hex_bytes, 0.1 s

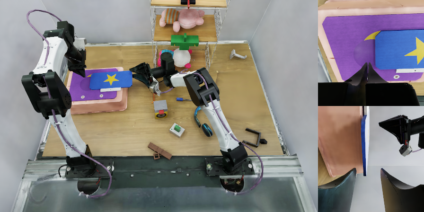R -152 761 619, -96 1 -29, 0 -100 -1, 44. L -382 712 583, -2 96 28, 100 1 6, 0. Camera 861, -2 87 49, 100 2 0

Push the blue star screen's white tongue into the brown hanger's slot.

7F48058268067F87FA774800800800800800800FFF
